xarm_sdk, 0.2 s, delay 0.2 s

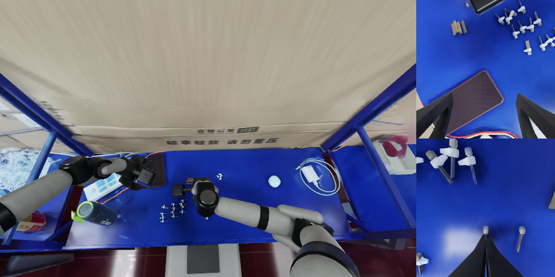R 324 0 12, -1 10 -99, 100 2 -1, 0. L 371 188 125, -4 -46 -88, -89 41 -18, 65. Camera 139 -16 800, 51 -3 -86, -3 -100 1
right.set_servo_cartesian([323.9, -0.3, 12.3, -179.6, -5.8, 90.9])
right.set_gripper_position(1)
left.set_servo_cartesian([370.5, 188.5, 125.1, -168.6, -25.5, -119.8])
left.set_gripper_position(616)

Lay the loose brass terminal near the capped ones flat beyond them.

right.set_servo_cartesian([324.5, -1.1, 30.6, -179.8, -5.8, 91.0])
right.set_gripper_position(0)
left.set_servo_cartesian([370.6, 188.5, 125.1, -168.5, -25.4, -119.8])
left.set_gripper_position(629)
